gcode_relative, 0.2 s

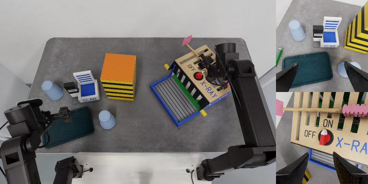R 403 -281 259, 49 5 -87, -68 -60 -42, 47. L 209 334 271, 67 5 -74, 18 -98 9, 89. Camera 2 8 893, 43 1 -90, 2 -100 0

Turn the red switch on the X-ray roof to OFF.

T1 G91 G1 X4.4 Y-0.4 Z-2.4 A0.2 B1.2 C-0.7 S41.6
T2 G91 G1 X-1.7 Y1.6 Z2.9 A0.7 B1.8 C-0.3 S89.0
